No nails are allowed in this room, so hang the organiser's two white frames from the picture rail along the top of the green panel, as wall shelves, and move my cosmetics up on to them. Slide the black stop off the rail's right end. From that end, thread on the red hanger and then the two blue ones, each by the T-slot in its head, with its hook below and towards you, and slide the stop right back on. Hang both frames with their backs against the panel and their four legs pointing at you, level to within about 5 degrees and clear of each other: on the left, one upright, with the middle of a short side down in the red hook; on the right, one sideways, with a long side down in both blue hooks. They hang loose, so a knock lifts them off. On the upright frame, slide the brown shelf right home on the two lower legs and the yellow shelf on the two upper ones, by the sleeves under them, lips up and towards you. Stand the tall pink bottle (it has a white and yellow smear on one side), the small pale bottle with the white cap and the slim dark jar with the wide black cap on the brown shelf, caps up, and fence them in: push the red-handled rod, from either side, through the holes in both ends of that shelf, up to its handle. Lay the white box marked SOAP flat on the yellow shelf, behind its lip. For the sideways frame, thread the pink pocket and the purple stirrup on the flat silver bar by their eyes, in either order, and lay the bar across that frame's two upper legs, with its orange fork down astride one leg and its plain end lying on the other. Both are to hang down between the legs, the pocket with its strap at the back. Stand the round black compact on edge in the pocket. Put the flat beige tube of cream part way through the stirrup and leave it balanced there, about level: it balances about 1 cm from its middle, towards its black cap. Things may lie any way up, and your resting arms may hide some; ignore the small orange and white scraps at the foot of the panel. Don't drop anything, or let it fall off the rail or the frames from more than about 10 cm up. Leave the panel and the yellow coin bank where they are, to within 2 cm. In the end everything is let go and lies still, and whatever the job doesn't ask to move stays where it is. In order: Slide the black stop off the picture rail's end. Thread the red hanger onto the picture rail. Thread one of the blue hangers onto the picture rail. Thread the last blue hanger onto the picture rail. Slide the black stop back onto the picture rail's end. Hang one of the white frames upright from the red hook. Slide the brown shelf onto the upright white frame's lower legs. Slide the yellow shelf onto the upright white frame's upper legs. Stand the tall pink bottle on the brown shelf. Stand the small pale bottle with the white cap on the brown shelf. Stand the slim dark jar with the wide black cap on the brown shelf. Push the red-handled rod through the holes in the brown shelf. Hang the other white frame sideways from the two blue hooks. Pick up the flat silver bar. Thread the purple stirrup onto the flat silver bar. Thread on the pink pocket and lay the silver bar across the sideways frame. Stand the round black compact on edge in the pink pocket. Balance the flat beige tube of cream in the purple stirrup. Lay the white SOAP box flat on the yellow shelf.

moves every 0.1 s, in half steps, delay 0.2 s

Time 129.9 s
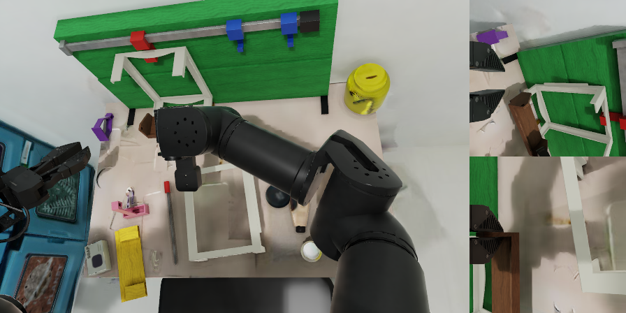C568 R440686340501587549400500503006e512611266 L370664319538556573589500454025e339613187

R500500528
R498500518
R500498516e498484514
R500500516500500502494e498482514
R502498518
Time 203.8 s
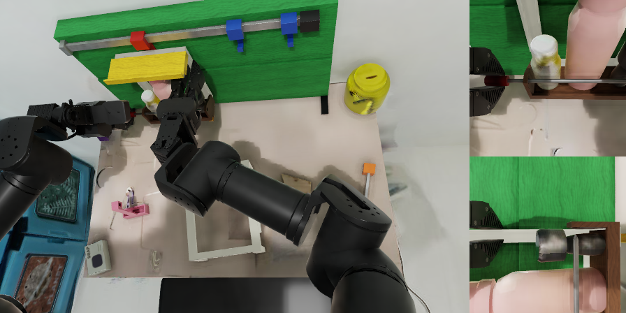C568 R439656363503525597400501503014e511621254 L386681349502587549496550413015e344618244

L502500500
L504500499
L508500499
L512500498
L516500498
L516500498
L514500498
L514500498
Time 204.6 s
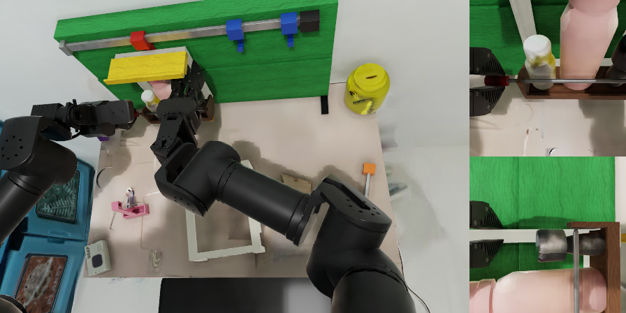C568 R439656363503525597400501503014e511621254 L389681348502587549496550413015e346618245

L514500498
L514500498
L512500498
L508500499
L504500499
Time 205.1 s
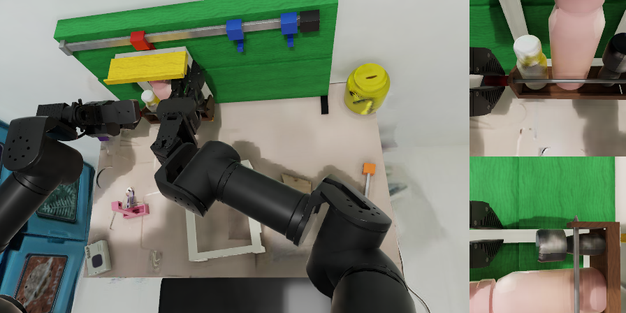C568 R439656363503525597400501503014e511621255 L392681348502587550496550413015e347619245

hold
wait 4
R500500500500500500521 L502500500500500500517
R500500500500500500521 L502500500500500500517
R499506490500500498517 L498500500500500500515
R497524474496500497507 L494500501500500502506
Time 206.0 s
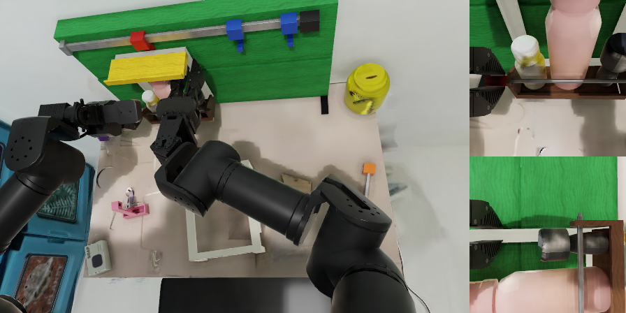C568 R439653365504523597400499504027e511621254 L393681348502587549496550413025e348620246

R498524454 L494500501
R500522437e526508484 L494502499
R503516417e538508479 L494502499
R506504406 L492502499
R517492399495504511500 L493496495
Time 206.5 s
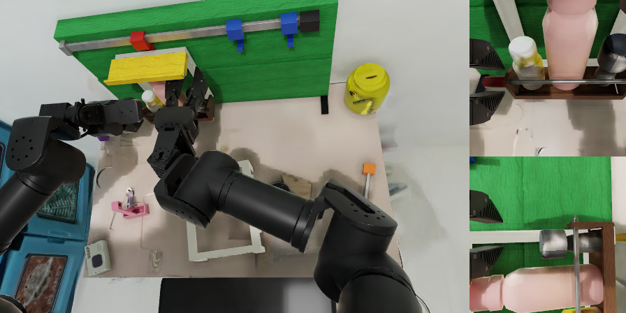C568 R440653356505524597400500505033e514622252 L393681348502587550496550413030e348620246

R526486394495512521500 L493490493
R530484409491520536500 L495480480498498498500
R532486425488524548500 L498474472495498495500
R535488447485524556500 L518474455492500485500
R531494458482518559500 L534478441487500476500
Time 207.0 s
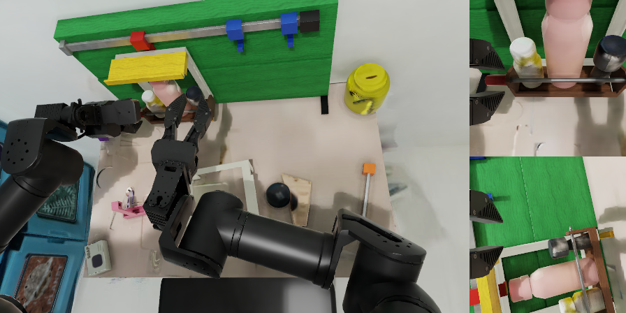C568 R446646334510527596404479516033e522626242 L394678345503587549496549413030e347619244

R532494465480512561500 L555486430482502468506
R530492468480508561500 L567490426479502464506
R530492472478506560500 L577498427477500461507
R529492476476502560500e545494447 L583504428477500461505
R531490478476498560500e556486452 L584516434477502461505
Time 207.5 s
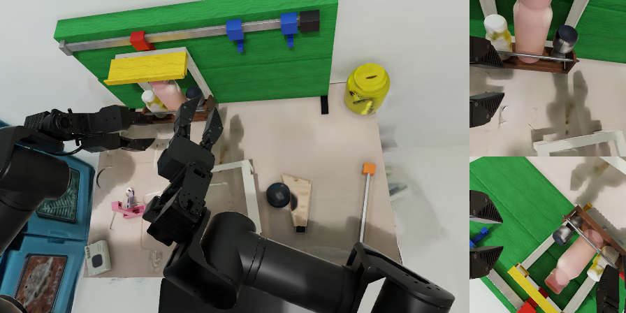C568 R454640326500548588437432537033e530628228 L412673327532589532507532405036e346622237

R533490477474498560500 L586524436476502459500
R534490481472496558500 L571536444475500461500
R532488484471494556500 L564544449477500463500
R537486487469492555500 L540540466482498474500
R537488487469492555500 L521534475486498484500
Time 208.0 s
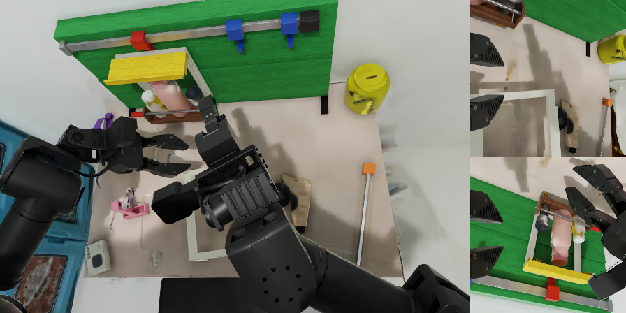C568 R460636322469557576475418552033e544623219 L434678312562577514511510401040e353628230

R539486489467492555500 L503516492495498493500
R541488490465490557500 L494510499
R546490496465492555500 L492504503
R546494500463494553500 L492504501
R538496497463492553500 L492504501
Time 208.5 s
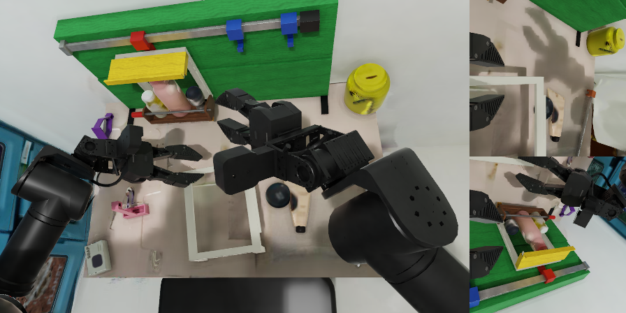C568 R467630318430549552512436576033e556614211 L439682308570570509512501401040e356631227

R538496497463492553500 L494504501
R536494497461494554500 L494504501
R534492499463494553500 L494504501
R534494497463496553500 L494504501
R534496499461496554500 L494504501
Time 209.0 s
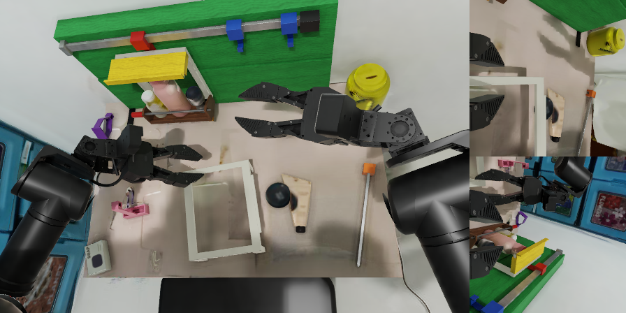C568 R476627317408523532526476594033e552618209 L439682308570570509512501401040e356631227

R534498497459498554500 L494504501
R536498499457498552500 L494504501
R545508492460498546500 L496504501
R553514491463500541500
R556540482473500528500
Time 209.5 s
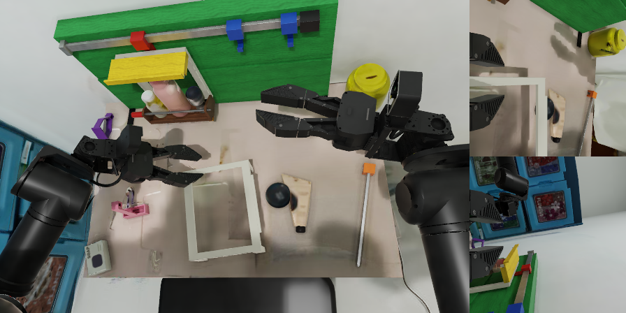C568 R484625316404491526524520595033e546622210 L438682308570571509512501401040e356630227

R559562474484500514500
R543558476493502507500
R526548480
R511530488
R503514496
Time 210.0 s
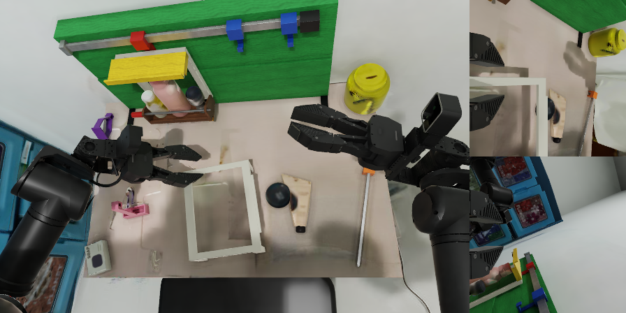C568 R496634311406479528519538591033e545623209 L438683308570571509512501401040e356630227

R499504496
R499504496
R499504496
R499504496
R499504496
R499504496
R499504496
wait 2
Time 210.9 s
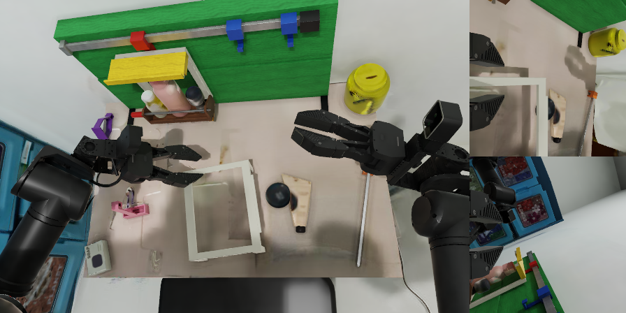C568 R497637311407479529519539590033e544623209 L438683308570571509512501401040e356630227

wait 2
L504504499
L508508501
L518516500
L525520503
L529524504
